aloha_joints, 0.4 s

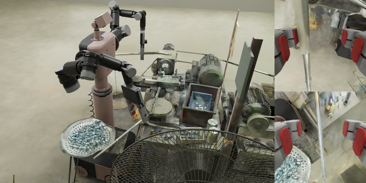R joints 23 74 132 79 -60 46 -17, 394 -213 188, 21 9 -97, 87 -47 14, 106. L joints 65 -42 103 111 48 92 -25, 109 650 202, 0 -1 -100, 29 -96 1, 106. Camera 851 -1469 1318, -29 77 -56, 94 35 0
[1.136, -0.735, 1.796, 1.931, 0.841, 1.601, -0.441, 1.00, 0.407, 1.299, 2.306, 1.381, -1.055, 0.807, -0.292, 1.00]

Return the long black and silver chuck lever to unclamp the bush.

[1.184, -0.736, 1.705, 2.002, 0.819, 1.568, -0.594, 1.00, 0.407, 1.299, 2.306, 1.381, -1.055, 0.807, -0.292, 1.00]
